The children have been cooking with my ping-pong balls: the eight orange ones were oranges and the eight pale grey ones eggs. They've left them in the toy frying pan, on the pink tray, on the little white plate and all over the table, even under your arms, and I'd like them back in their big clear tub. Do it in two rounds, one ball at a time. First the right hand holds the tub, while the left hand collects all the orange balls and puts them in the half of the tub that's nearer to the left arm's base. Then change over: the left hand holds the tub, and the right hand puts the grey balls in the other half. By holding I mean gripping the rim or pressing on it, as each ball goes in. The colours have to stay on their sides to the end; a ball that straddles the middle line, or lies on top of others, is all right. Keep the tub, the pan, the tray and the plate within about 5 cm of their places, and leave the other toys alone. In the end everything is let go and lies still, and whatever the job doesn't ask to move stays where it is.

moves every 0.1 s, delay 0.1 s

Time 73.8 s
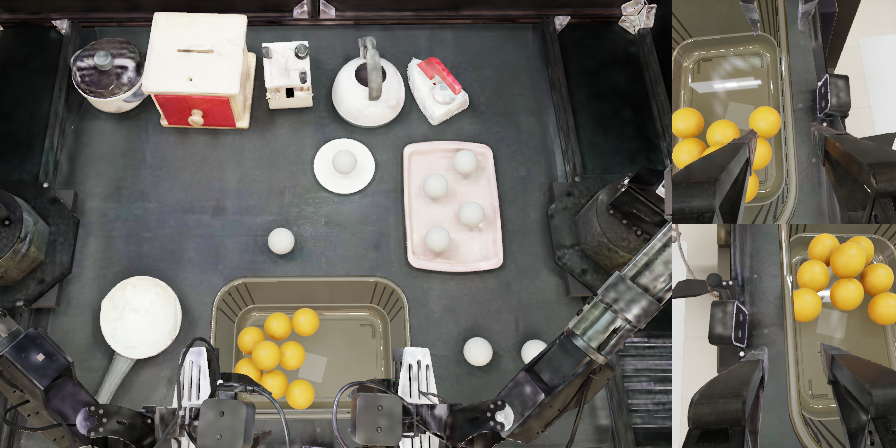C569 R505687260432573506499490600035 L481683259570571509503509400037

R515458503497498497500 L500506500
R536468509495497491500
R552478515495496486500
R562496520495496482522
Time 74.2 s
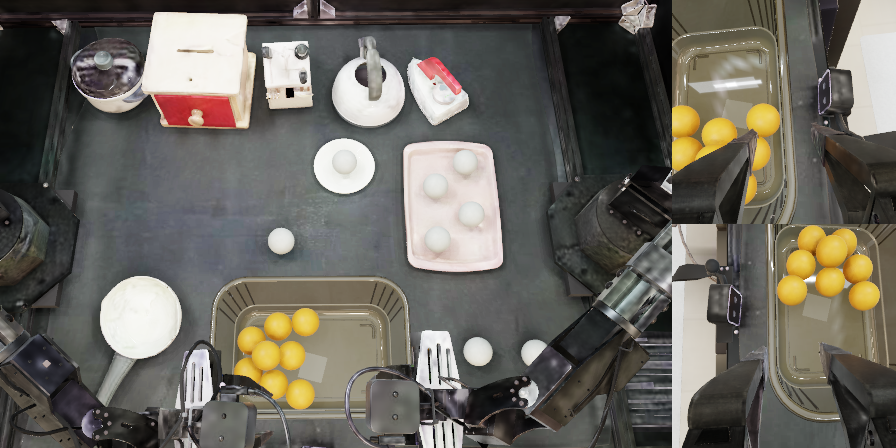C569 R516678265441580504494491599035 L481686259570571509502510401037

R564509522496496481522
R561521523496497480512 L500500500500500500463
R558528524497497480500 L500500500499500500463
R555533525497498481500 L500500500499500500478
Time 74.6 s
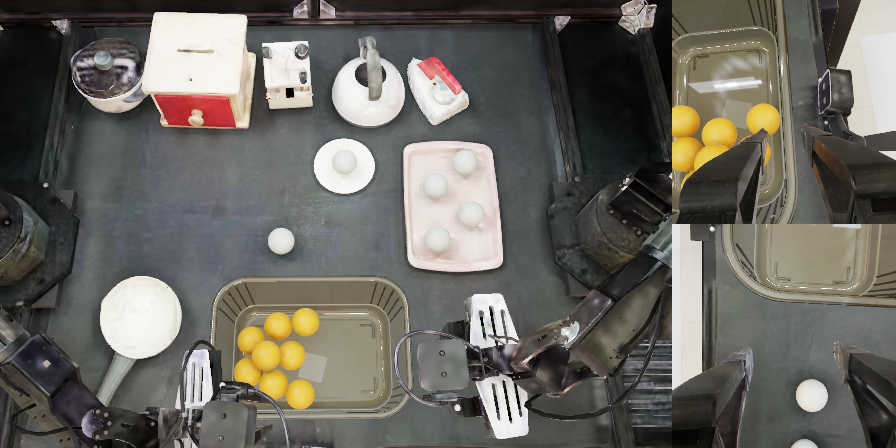C569 R536684273460592500488495599056 L481686259570571509502510401015

R553535525497498481500 L500499500500500500494
R538534517498499486500 L500499500500500500494
R524534511498500490500 L501499501500500500494
R511521504499499495500
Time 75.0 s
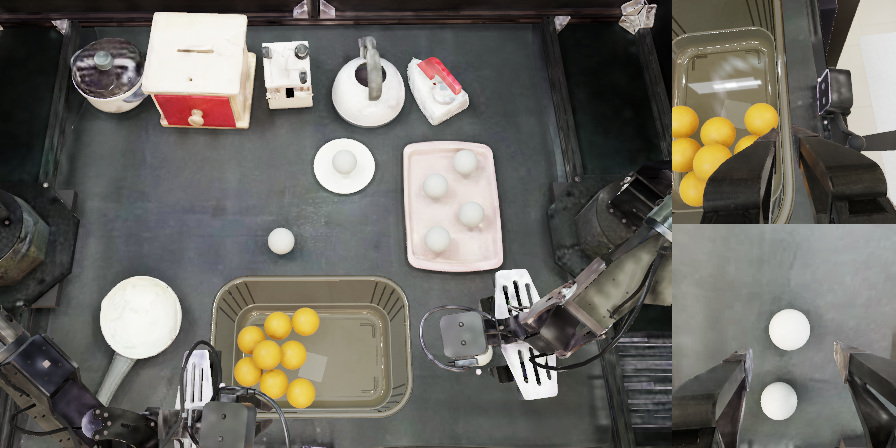C569 R552696282480598499486499599056 L481686259570571508502510401007

R503510501
R500503500
R499501499
R498501499
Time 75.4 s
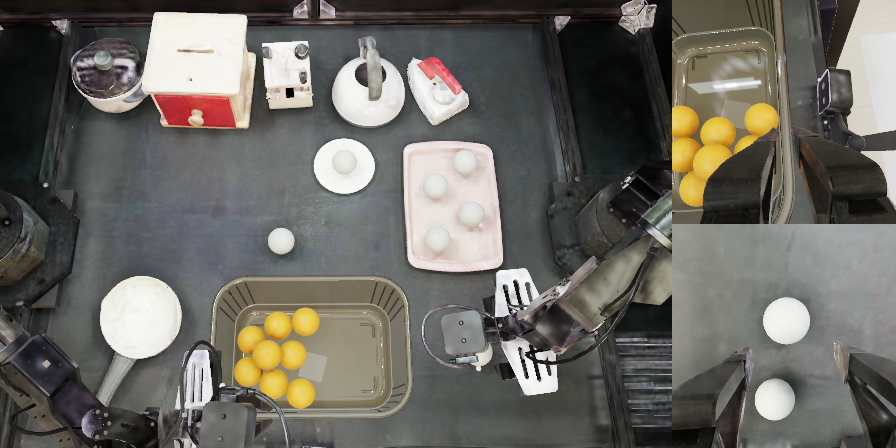C569 R555700283484599498486499599056 L481686259570571508502510401007

R498500499
R498500499
R498499499
R499500499
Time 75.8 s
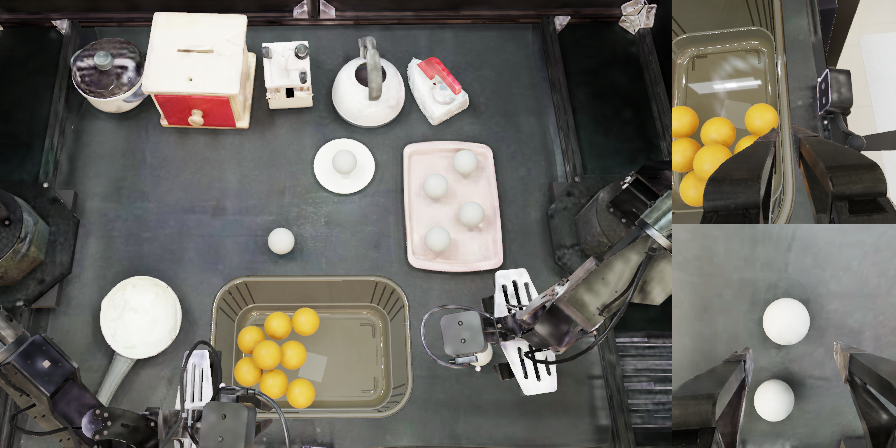C569 R554700283484599498485499599056 L481686259570571508502510401007

R499499499
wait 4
R495512497
R491526495499501501500
R491532497
R495532500
R499521503
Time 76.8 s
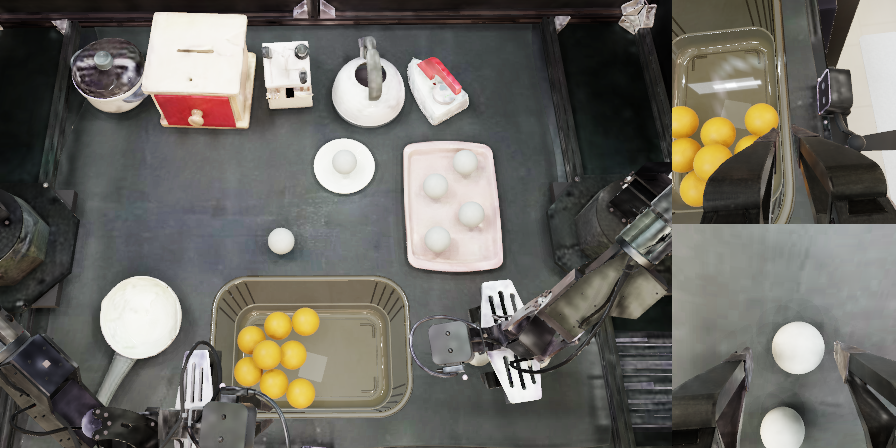C569 R551708281482598497485501599056 L481686259570571508502510401007

R502511503
R503505504
R504503503
R504502504
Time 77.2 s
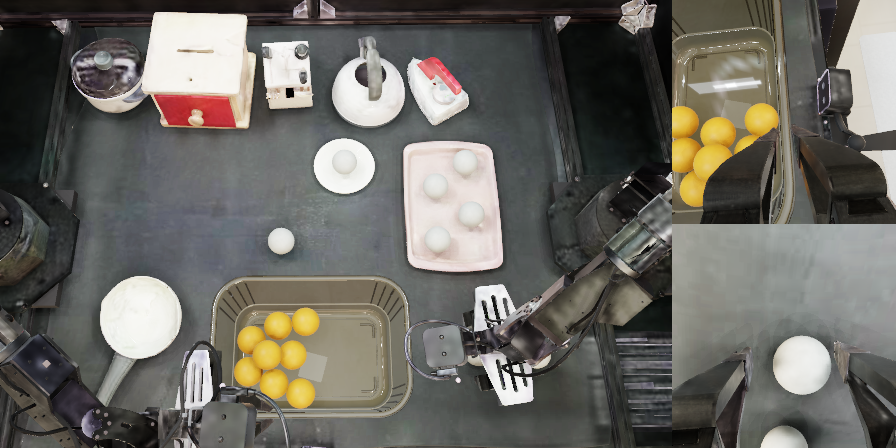C569 R550711281482598497485501599056 L481686259570571508502510401007

R504502504
R502501503501500499466
R501501502500500500466
R500486501500501499469
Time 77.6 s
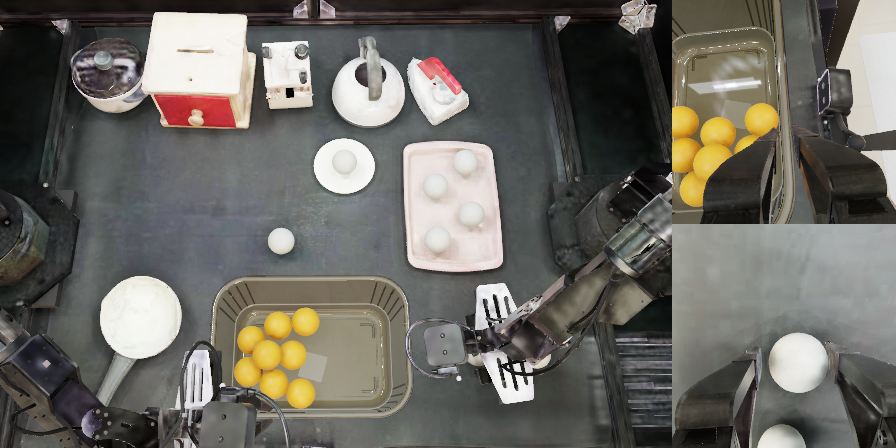C569 R551712281483598497486500599038 L481686259570571508502510401007

R499471501501500499481
R485450502502501496481
R471436502502503494481
R460430505503505492490
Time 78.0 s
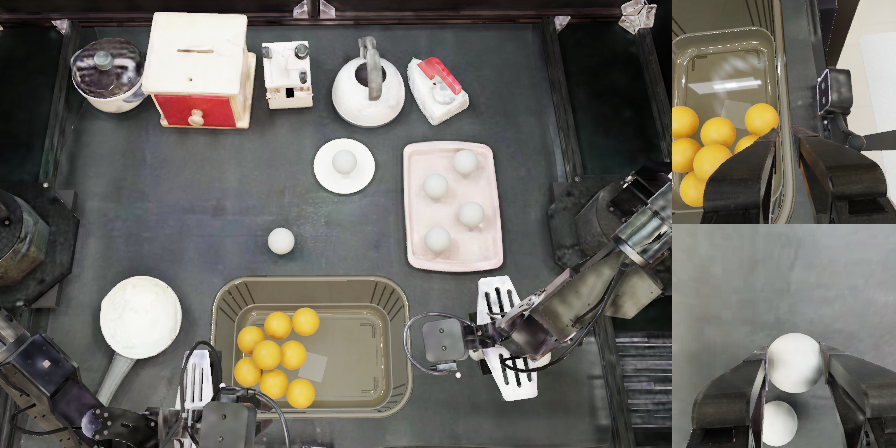C569 R549702283487599501487498599032 L481686259570571508502510401007

R456430504504505492490
R448439505504505490490
R442448505504504489490
R437474507504504489490
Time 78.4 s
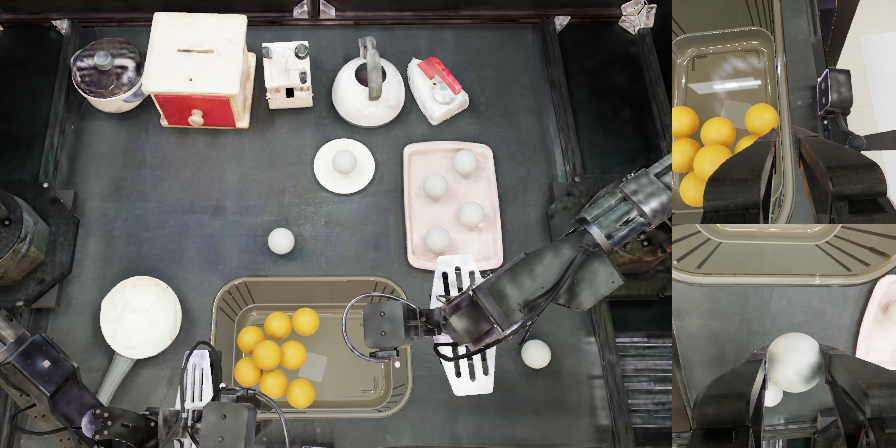C569 R533680284499600508493492599032 L481686259570571508502510401007

R437497506504504489490
R455529505504504490490
R472549504503503491490
R489556501502502492490
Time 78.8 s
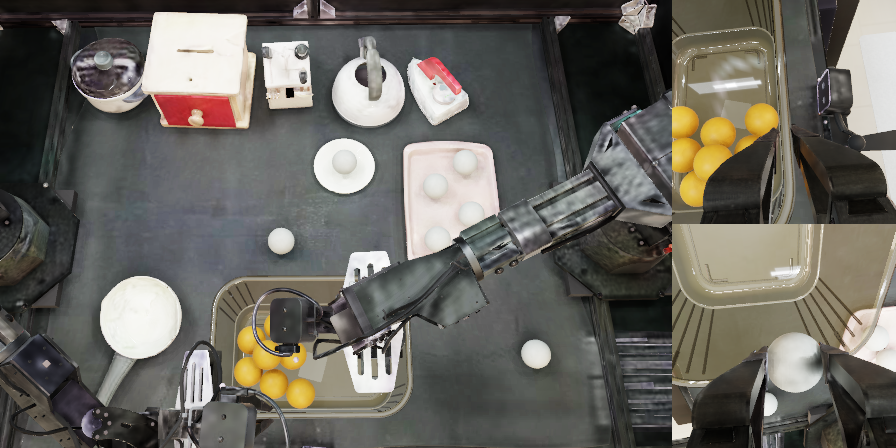C569 R514687287516598515498485599032 L481686259570571508502510401007

R496553499502502494490
R500542499501501497490
R502532499
R500516499
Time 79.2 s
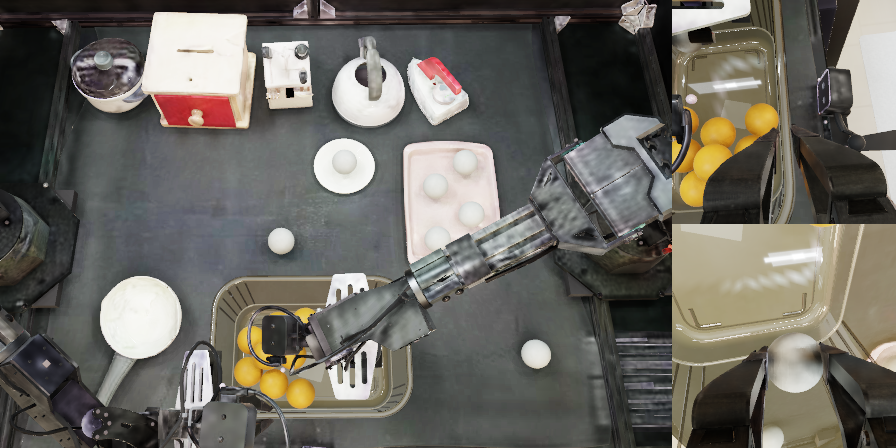C569 R513703287522596517498483599032 L481686259570571508502510401007

R500504498
R499497498
R500496498
R500496498
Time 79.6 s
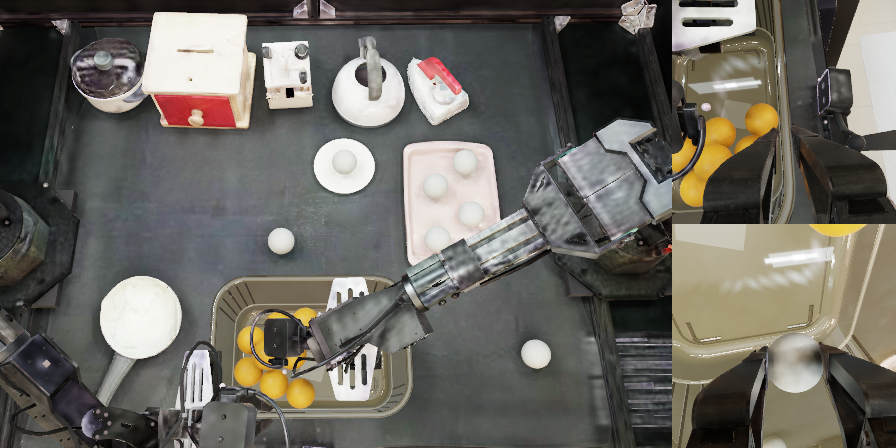C569 R513706287522596517498483599032 L481686259570571508502510401007

R500496498
R499496499
R499497499
R499497499
R499497499
R499497499
R499497499
R499497499
R499498499
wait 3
R499500500500500500518
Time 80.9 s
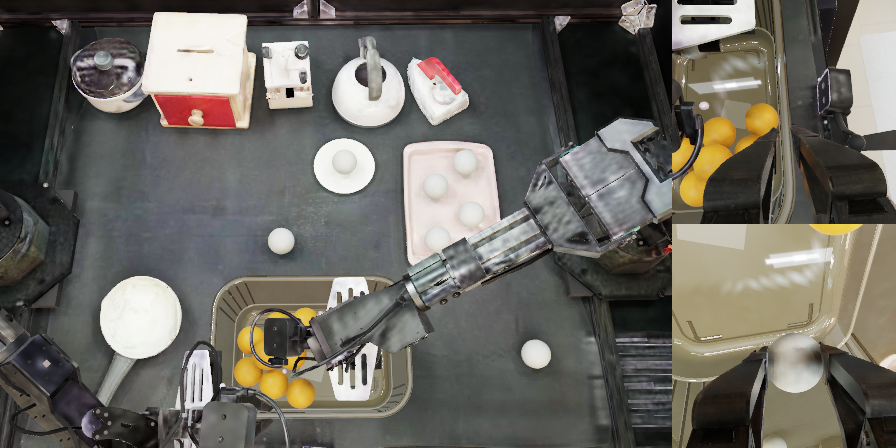C569 R513706287521596517498483599032 L481686259570571508502510401007

R500500499500500499518
R499500500500500499513
hold
R501502500
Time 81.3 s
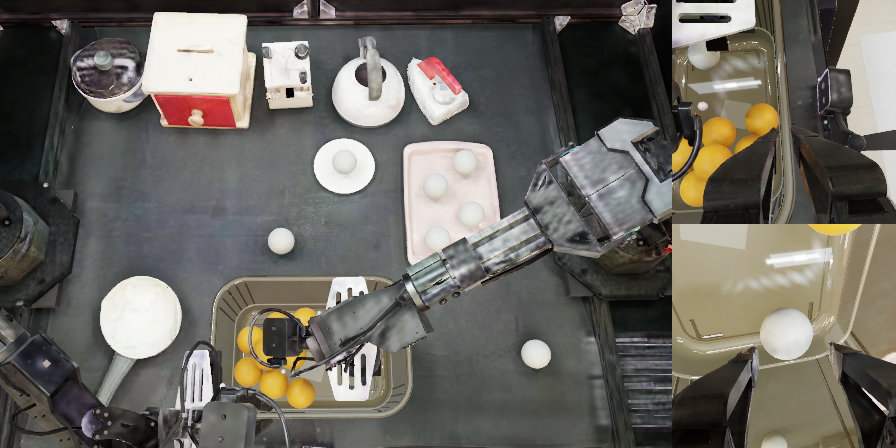C569 R513705286522596517498483599048 L481686259570571508502510401007

R501502500
R501502500
R500490499
R500477498499501500500
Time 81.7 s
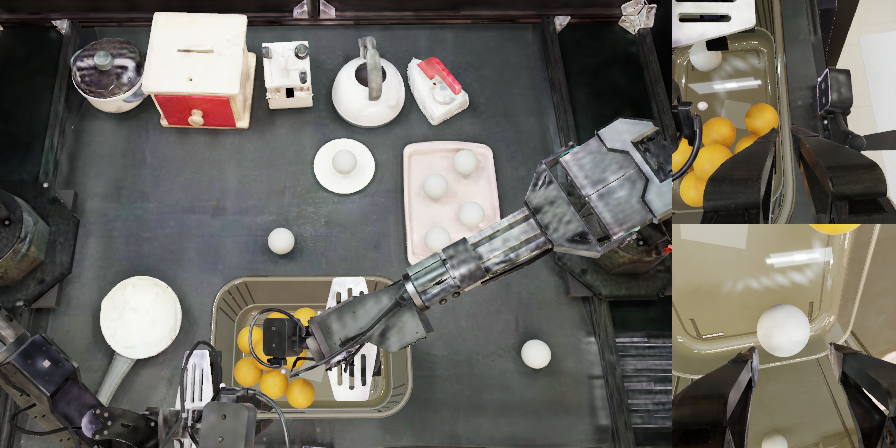C569 R513704286522596517498483599048 L481686259570571508502510401007

R500459494497503502500
R500444489495505504500
R509435487494507506500
R519434486493509507500
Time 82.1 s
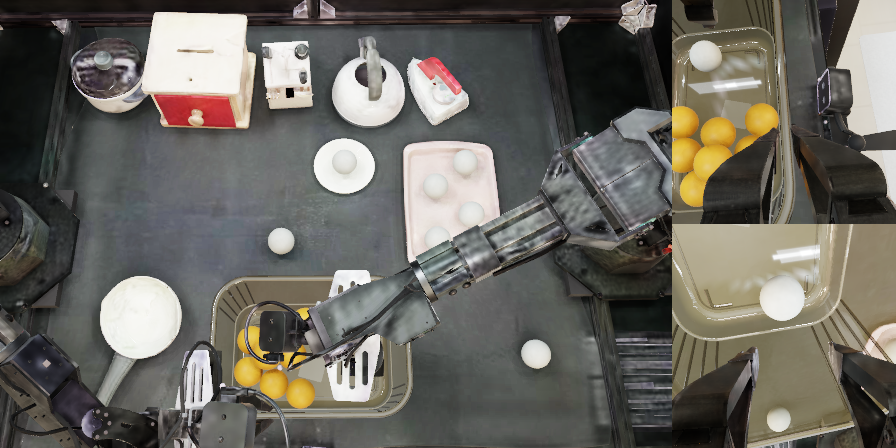C569 R514692284522597512503487599048 L481686259570571508502510401007

R540453488493508508509
R559475491494507508509
R570502493496507507505
R573518494498506506500
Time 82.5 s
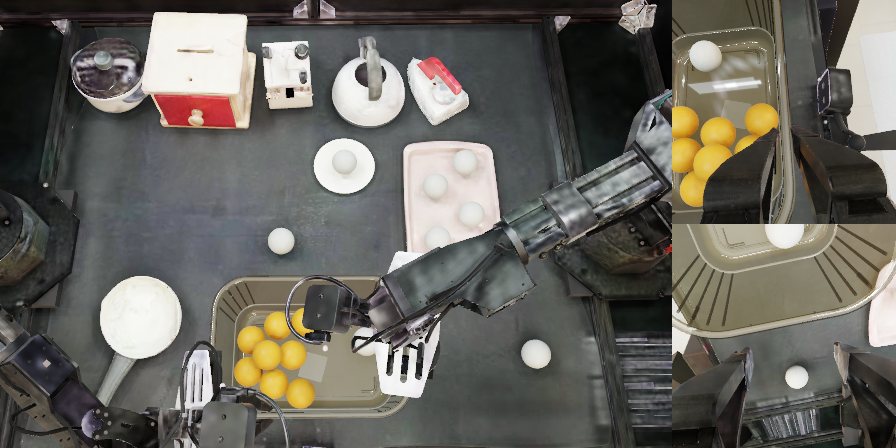C569 R528677282513599503514495599056 L481686259570571508502510401007

R573530496499506506500
R571535497500506505500
R570538497500505505500
R569541499501505504500
